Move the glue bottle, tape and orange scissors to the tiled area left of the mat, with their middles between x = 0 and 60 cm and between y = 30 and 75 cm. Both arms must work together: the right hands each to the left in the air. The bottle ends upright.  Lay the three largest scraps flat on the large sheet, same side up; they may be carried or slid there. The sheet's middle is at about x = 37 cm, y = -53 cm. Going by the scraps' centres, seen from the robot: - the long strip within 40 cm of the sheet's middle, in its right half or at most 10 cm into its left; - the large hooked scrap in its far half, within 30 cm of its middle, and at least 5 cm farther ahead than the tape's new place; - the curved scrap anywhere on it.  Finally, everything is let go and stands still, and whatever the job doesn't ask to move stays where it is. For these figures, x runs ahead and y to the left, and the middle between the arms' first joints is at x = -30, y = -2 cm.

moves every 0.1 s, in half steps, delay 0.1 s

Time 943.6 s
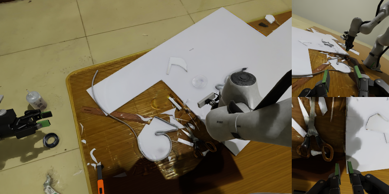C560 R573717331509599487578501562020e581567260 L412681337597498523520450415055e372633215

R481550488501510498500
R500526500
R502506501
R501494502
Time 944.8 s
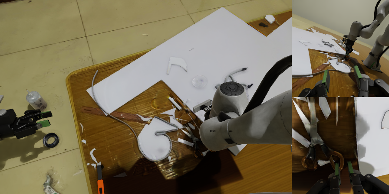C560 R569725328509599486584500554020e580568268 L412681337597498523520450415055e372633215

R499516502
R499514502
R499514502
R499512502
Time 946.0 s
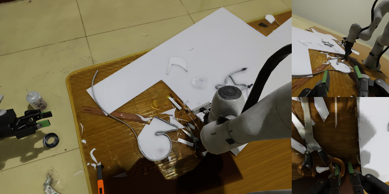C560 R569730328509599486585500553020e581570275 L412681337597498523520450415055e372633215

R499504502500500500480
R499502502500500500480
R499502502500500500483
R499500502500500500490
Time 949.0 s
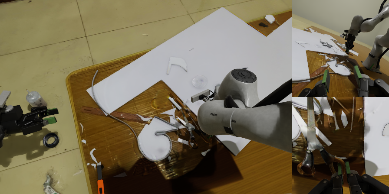C560 R556711332488598487581517557010e581567255 L419679340598498521518450415055e372632217

R362474535500488569490 L588478535496504501500
R359472537502488570490 L591478538495504503500e501500532
R359470539502486570490 L590478540495504503500e502504534
R359470537502486570490 L590480534
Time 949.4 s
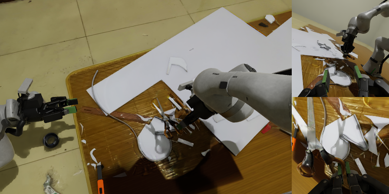C560 R526704338444581485557552564010e582568267 L438674348598500518515448416055e373630224

R361470539502488568490 L593486530498502499500
R362472540502488568490 L590488527
R362470535502488568490 L585492524499502502500
R379474534503490559491 L566498516
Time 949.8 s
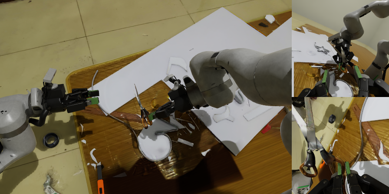C560 R496697345413544478518570569010e575575287 L457671354599500516514447416055e373630231

R395478531503490551490 L555498512e502512520
R427480522502492536491 L538500507e499514510
R451486516499496525490 L528502504
R481492507501498511490 L512502502
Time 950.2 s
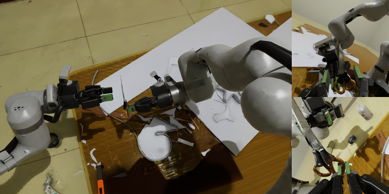C560 R477694351405514473490571570010e568586305 L468670356599501515513447416055e374632236

R494494500 L504500499
L501502498
R501496496
R501496496
R501496498
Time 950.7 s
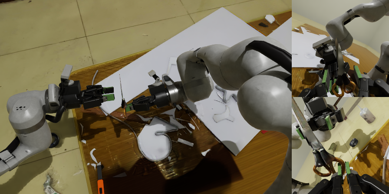C560 R475693352404511472488570570010e568588307 L469670356599501515513447416055e374632236

hold
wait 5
L520500504
L539500508
L547500510
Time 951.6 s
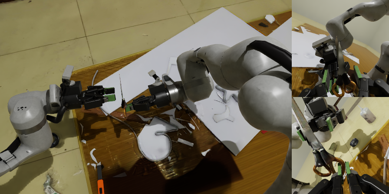C560 R475693351405511472487570570010e568588307 L471671356599501515514447416055e374632237

L539498510
L515498505501500498460
L504498501501500498460
L499498502501500498460
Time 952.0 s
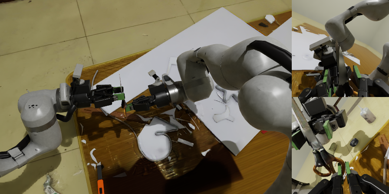C560 R475692351405511472487570570010e568588307 L477671358599501515514447416048e375632240

L500498500500500500460
L500498500500500500467
L499498502500500500476
L499500502500500500482
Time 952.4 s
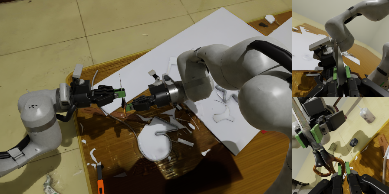C560 R475693352405511472488570570010e568588307 L477671357599501515514447416019e375632240

L499500502500500500482
L499500502500500500482
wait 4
R499500498500500500514
R499500498500500500509
R499500498500500500509
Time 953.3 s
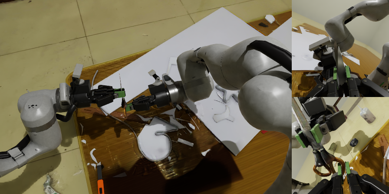C560 R475692351405511472488570570014e568588307 L477671357599501515513447416019e375633240

hold
hold
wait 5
R527498508 L480502498
R552494514 L458502494
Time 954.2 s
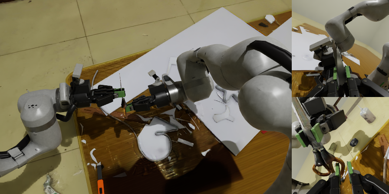C560 R476693351405511472488570570018e569587307 L477671358599501516514447416019e375632239

R585490524499500502540 L418510475500502508490
R595492531500502500540 L394512455501508517490
R572496524500500500540 L380528442502512534490
R547496516501500498540 L386542436503516545490
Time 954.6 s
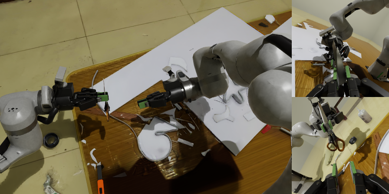C560 R491690356404510473487570570034e574586307 L459674354598511515518451415019e375627233

R519502508501498498540 L398560429503518559490e524420461
R508504509501500498540 L404564423503520566490e533416462
R502504507500500500533 L405568419504520570490
R502506507500500500524 L406568417504520570490
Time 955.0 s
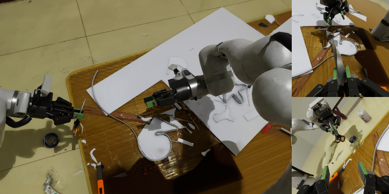C560 R495690356405510472487570570068e576586307 L435688340585553504526465410019e381610225

R504506507500500500515 L406572417505518573490
R504506507500502500507 L405572419506518571490
R503502505 L406576417506518569490e571426465
L405576419506518569490e574434477
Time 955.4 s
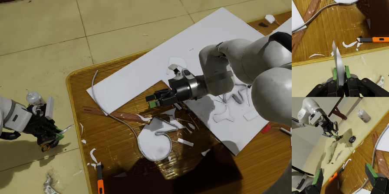C560 R495690357404510472487570570088e576586307 L414702325546589499526485405019e394591219

L420588427504514562490
L430596435505510554490
L457592462502506534490
L476584476501502517490
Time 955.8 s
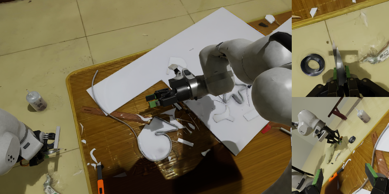C560 R496690357404510473487570570088e576586307 L397720313505600501518500402019e406581221

L489560488498500506490
L492540491
L495516490
L499506491
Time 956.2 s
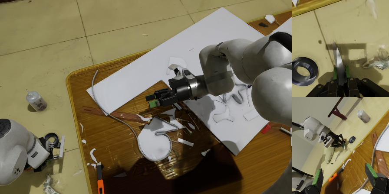C560 R495690357404510473487570570088e576586307 L396730312501600502517502401019e403584228

L499500491
L497502491
L497502491
L499502489
L499500491
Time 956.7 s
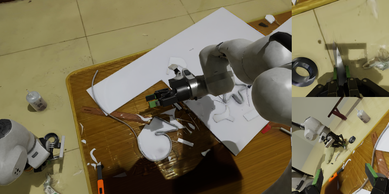C560 R495690357404510473487570570088e576586307 L395731311500600501518501402019e403584228

L500500494
hold
hold
hold
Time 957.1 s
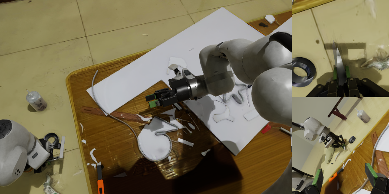C560 R495690357404510473487570570088e576586307 L395731311500600501518501402019e403584228

hold
hold
L500498500498500499527
L500498500498500499527
L499474502500500500527
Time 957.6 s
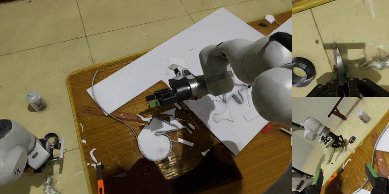C560 R495690357404510473487570570088e576586307 L395731310500600500518500402022e404583227

L500450500500500500519
L499422496499500502510
L503412497
L504430495
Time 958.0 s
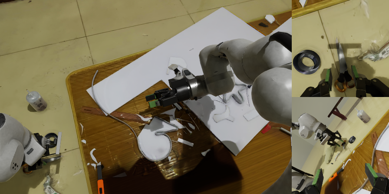C560 R495690357404510473487570570088e576586307 L395719311499600501518501402046e411579223

L502452494e510494459
L502480499e491504474
L502494501
hold
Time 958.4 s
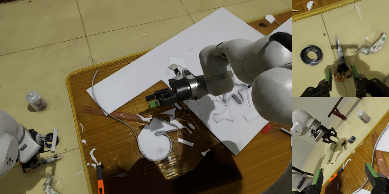C560 R495690357404510473487570570088e576586307 L395711310500600501518501402046e416576217

hold
hold
hold
hold
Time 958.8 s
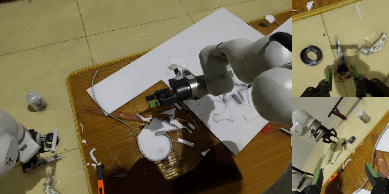C560 R495690357404510473487570570088e576586307 L395711310500600500518500402046e416576217

hold
hold
hold
hold
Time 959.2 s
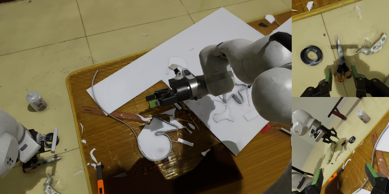C560 R495690357404510473487570570088e576586307 L395711311500600500518501402046e416576217

hold
hold
hold
hold
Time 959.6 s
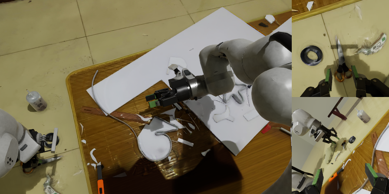C560 R495690357404510473488570570088e576586307 L395711311500600500518501402046e416576217

hold
hold
hold
hold
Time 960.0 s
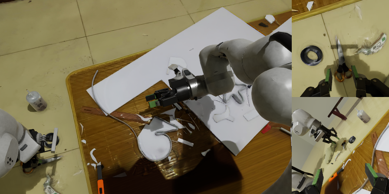C560 R495690357404510473488570570088e576586307 L395711311500600500518501402046e416576217

done
